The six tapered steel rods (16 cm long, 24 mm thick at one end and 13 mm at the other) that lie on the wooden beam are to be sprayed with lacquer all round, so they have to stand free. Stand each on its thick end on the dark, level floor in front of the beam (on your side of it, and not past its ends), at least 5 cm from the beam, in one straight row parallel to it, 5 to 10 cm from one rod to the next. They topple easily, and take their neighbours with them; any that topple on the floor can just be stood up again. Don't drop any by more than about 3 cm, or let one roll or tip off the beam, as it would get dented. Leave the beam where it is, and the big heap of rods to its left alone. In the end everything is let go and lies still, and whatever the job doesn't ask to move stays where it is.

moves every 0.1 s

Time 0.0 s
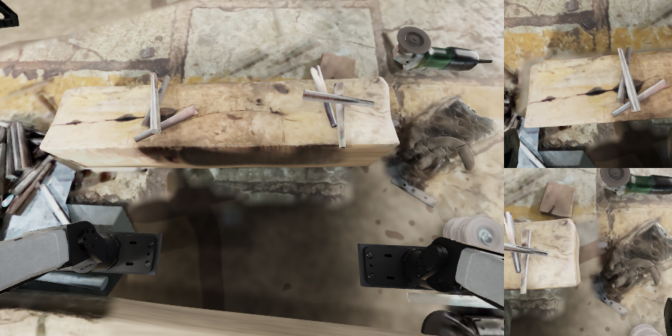C574 R592559306501587550600501497098 L415560313504588548600499494098

R498504502500496501460 L502503502498500500460
R495508504501492501460 L503506503496499500460
R491515508501486502460 L505509505493498500460
R487518510502482503475 L507510506490498499478
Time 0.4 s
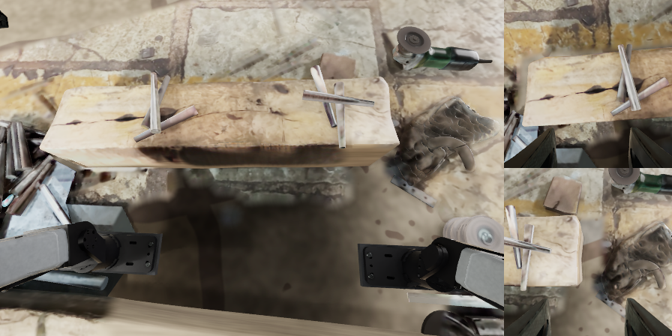C574 R591563308496587548600503504043 L416562315504590544600499494044

R485519513504478503486 L509511506488497499488
R483521515506474504500 L509513505487497499500
R481522516507472504500 L511518504485496499500
R481523516507471505500 L512522504483495499500
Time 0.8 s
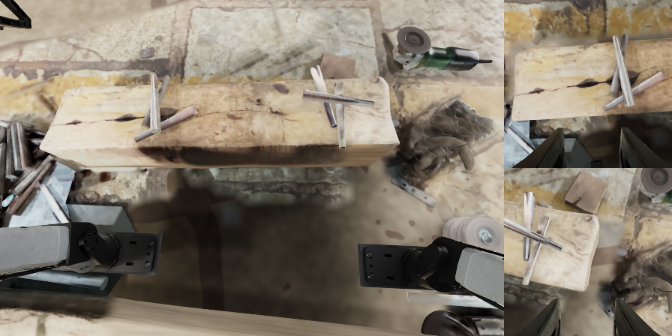C574 R587572311482586547596506526035 L420568319505595532600497496038

R480523517507471505500 L514527505482494500500
R480524516507471505500 L515530506482494500500
R479525515508471505500 L515533506483494500500
R479525513508471506500 L515533508483493500500
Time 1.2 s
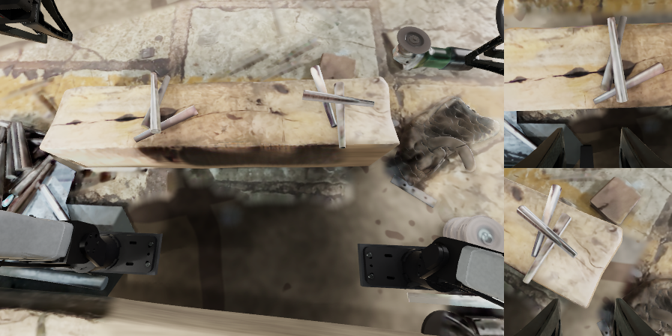C574 R582581315466584543586509550035 L425579323504599515600496500038

R484515510507478505500 L510521504488494501500
R484515509507478505500 L511522505489494501500
R482518509508477505500 L512524506489494501500
R485515505506482505500 L509518505491496501500
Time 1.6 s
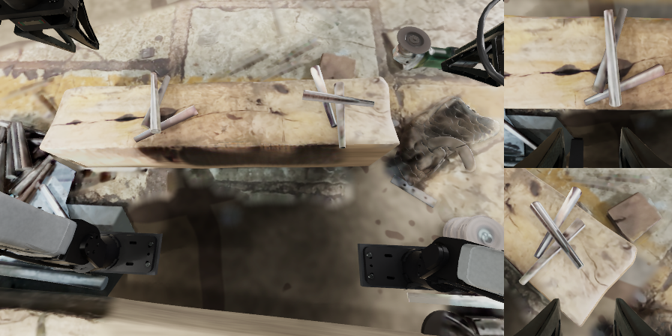C574 R578588318456581539574508567035 L429587326504600504600496505038

R483520505505480506500 L511525506489496501500
R481521506506478506500 L512528507489495501500
R483517504505482506500 L510520505491496501500
R481522503505481506500 L511524505490496501500
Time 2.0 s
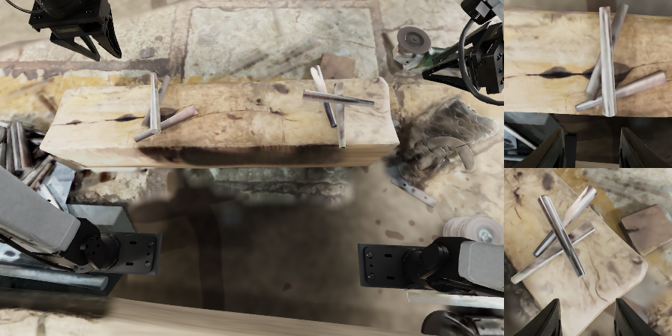C574 R576595320448578535562506578035 L433596329503600494600497508038

R478523503506478507500 L512525505490495500500
R475528504507475508500 L513528506490495500500
R476530503506475508500 L513528504490496500500
R480521500505480507500 L510520502493497500500
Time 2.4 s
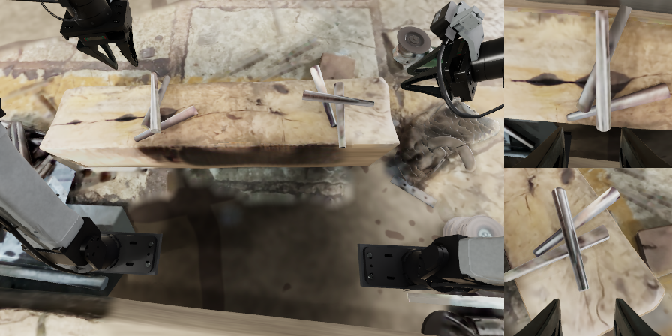C574 R571605322439575526544505590035 L435606332502599486599500512038

R482514499505483507500 L509513501495497500500
R483510499505485507500 L508510500495497499500
R484510498503487506500 L507510499495497499500
R486508498502489506500 L506510497495498499500
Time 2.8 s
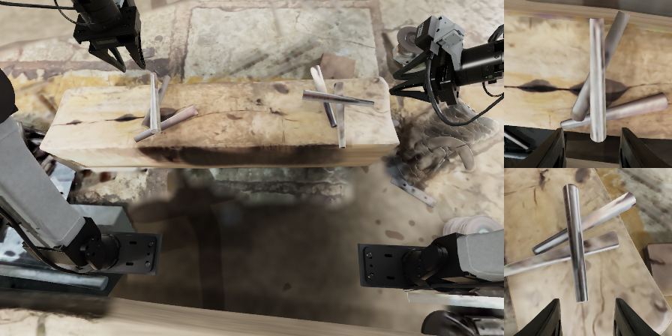C574 R569610323434572522533502594035 L437609333502599484599500513038

R487506497501492506500 L505508496495498499500
R488504498501493506500 L505507495495499499500
R488504498500494505500 L505508494495499499500
R488505497499494505500 L505509494495499499500
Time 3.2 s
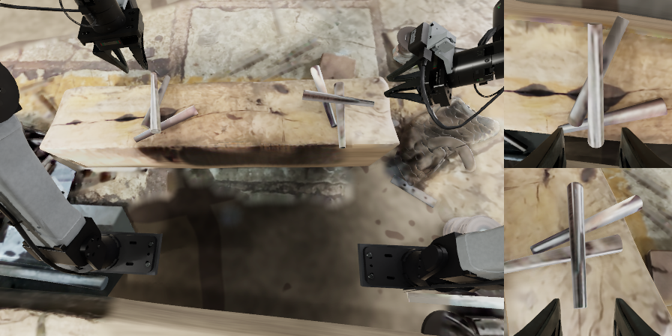C574 R567613324433571519526499596035 L437611334502599484599500515038

R488506496499495505500 L505509493495499499500
R490504496499496505500 L504509491494499499500
R491501496498497505500 L503508490493500499500
R491500494497498506500 L503507490493500500500
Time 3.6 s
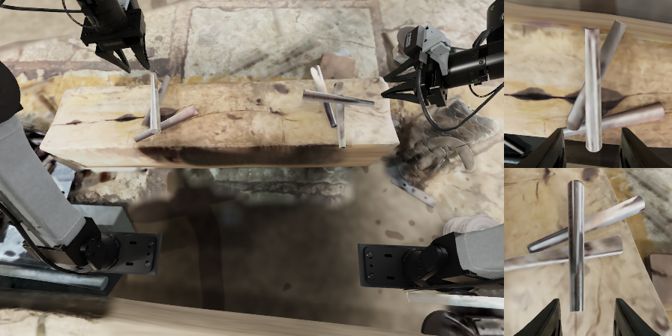C574 R567614324432571519524497597035 L438612335502599485599500515038

R491500494497498506500 L503505490494500500500
R491499494497498505500 L503504490494500500500
R491499493497498505500 L503503490494500500500
R492500493496499504500 L502503490495499500500
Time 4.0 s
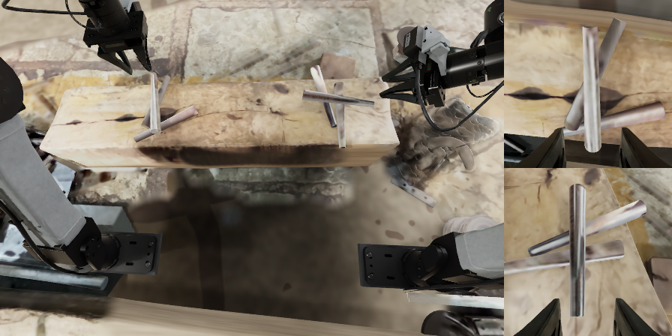C574 R566614324430569518523497597035 L438613334502598483599500515038

R494500494496499504500 L501502492495499500500
R497500494497500502500 L500500494497499500500
R498500496 L500500496
R500499498
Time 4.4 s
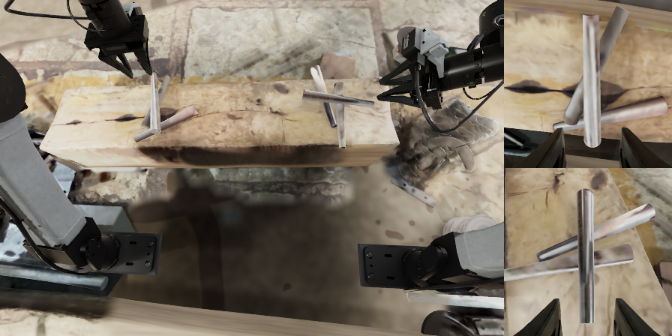C574 R564615323428568516522501597035 L439613333503598480599501515038

hold
hold
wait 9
R494508502501500500494
R488518503500499500494
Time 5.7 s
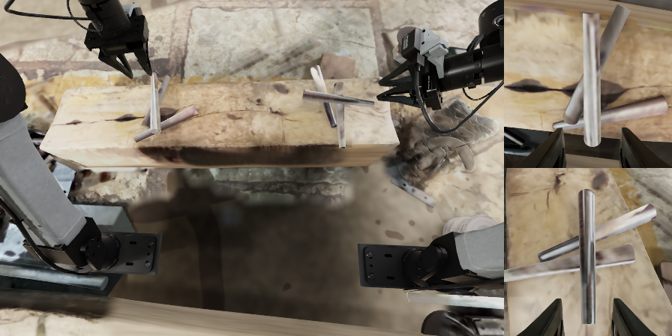C574 R564615323428568516522501597032 L439613332503598479599501515038

R482525505
R482527508
R486527510
R491524509
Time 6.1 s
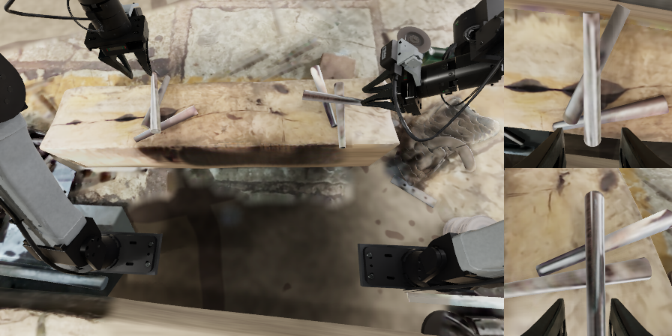C574 R558621322428568514520501598029 L439613332503598479599501515038

R493521509
R493518508
R492518507
R492518505
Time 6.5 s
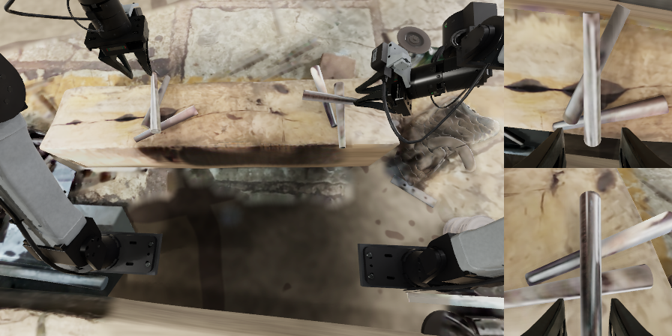C574 R555623324428568515520500598029 L439613332503598479599501515038

R494517504
R495517504
R495517504
R494517504
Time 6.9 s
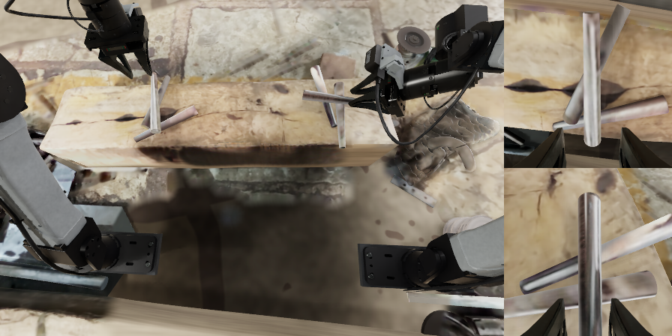C574 R553625324428568516521500598029 L439613332503598479599501515038

R496516503
R498514503
R500513502
R501512502
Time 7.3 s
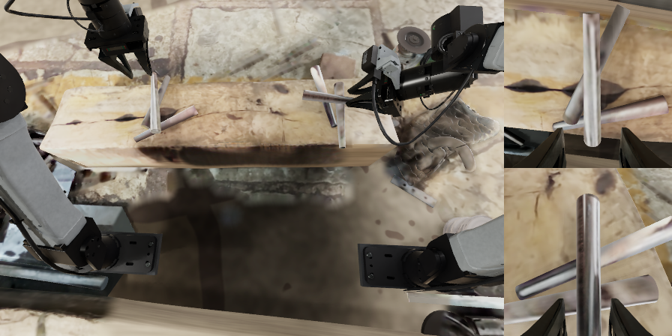C574 R552625325428567516521499598029 L439613332503598479599501515038

R501512501
R501512501
R501510501
R500506501
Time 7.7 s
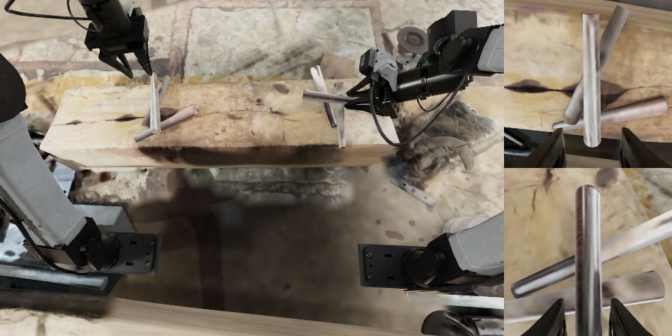C574 R553628325428568515521501598029 L439613333503598479599501515038

R500503501
hold
hold
hold
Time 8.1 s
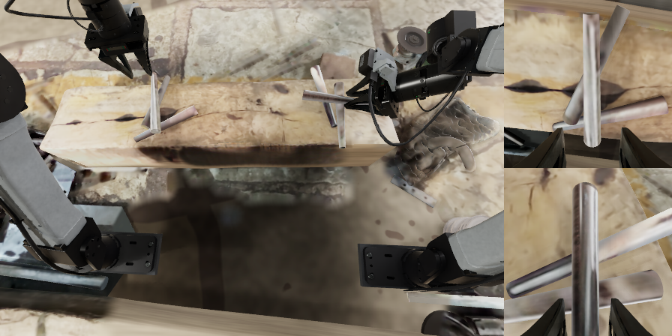C574 R553628325428568515522501598029 L439613333503598479599501515038

hold
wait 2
R500500499500500500470
R500500499500500500470
R500500499500500500484
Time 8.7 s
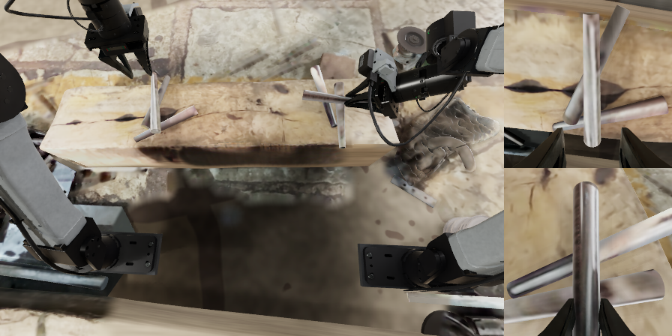C574 R552629325428568515521501598017 L439613333503598479599501515038

R500500499500500500484
R500500499500500500484
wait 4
R499496501501500501490
R498493502502500502490
R496489504503499504490
R495485505504499505490
R495477505504499505490
R495468505505499505490
R493461500504498502490
R492453497504498500490
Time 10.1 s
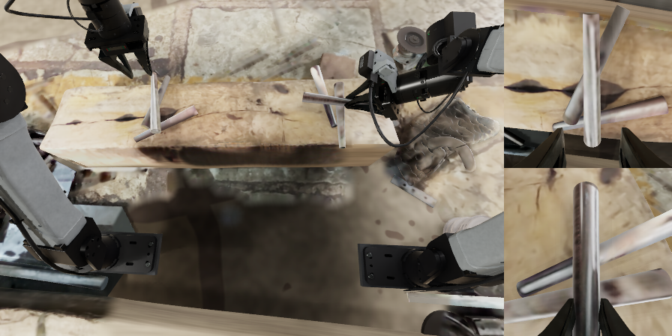C574 R552627323429569513521503598017 L439613333503598479599501515038

R489451488504496495490
R487453481504496490490
R485458473502495487490
R484464466500496485490
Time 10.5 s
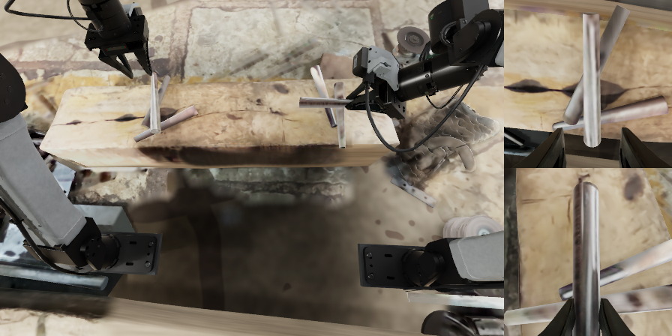C574 R549619318437577511516499599017 L439613333503598479599501515038

R488473469498497487490
R488477467496498486490
R488477467495499484490
R490478474497500487490
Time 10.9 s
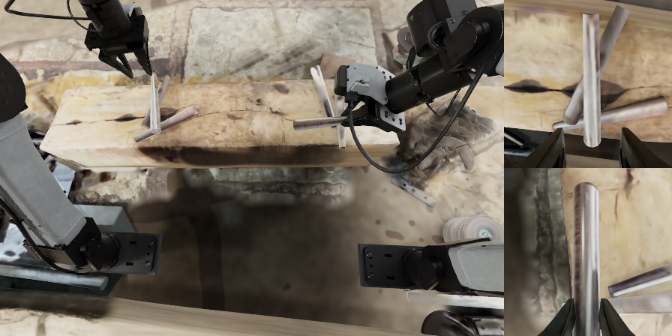C574 R544615304454589501510504599017 L439613333503598479599501515038

R489478474497500486490
R490481476498500483490
R488485477498500480490
R488486479499500479490
